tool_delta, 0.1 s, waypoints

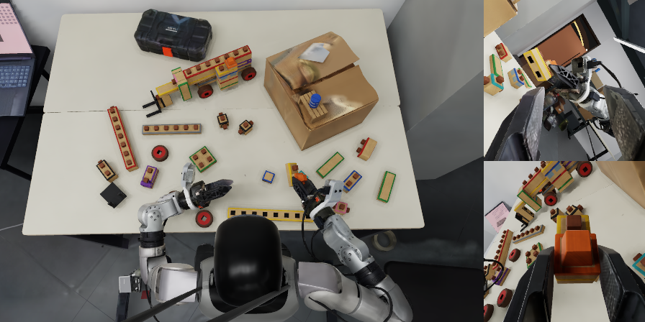R 144 889 245, -45 25 86, 75 63 21, 31. L -46 865 224, 93 -25 26, -7 -83 -55, 46. Camera 1034, -1 95 32, 100 1 0

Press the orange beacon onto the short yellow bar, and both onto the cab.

R527542482462508491469 L500500500500500500501
